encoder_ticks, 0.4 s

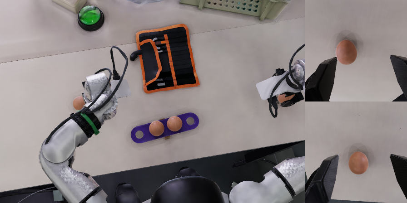R joints -82 -84 97 35 20 -22 75, 274 -351 87, -1 2 -100, 99 11 0, 66. L joints -93 51 -86 2 -3 67 -78, 334 172 82, 8 21 -97, -97 -20 -12, 66. Camera 68 50 933, 28 -5 -96, -17 -99 0
1116,1087,3151,2447,2271,1794,2901,66,995,2625,1075,2075,2014,2809,1156,66

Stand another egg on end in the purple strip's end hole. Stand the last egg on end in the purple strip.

1111,1091,3169,2451,2187,1826,2858,66,927,2530,927,2195,1990,2821,1177,66
